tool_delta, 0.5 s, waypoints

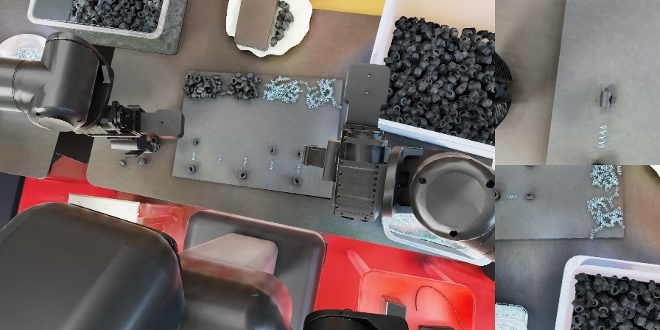R 61 670 80, 2 98 20, 99 0 -13, 94. L -349 835 145, -1 100 0, -3 0 -100, 15. Camera 850, -16 98 10, 99 16 0

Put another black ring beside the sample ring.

R500500500500500500500 L500499472500500500492
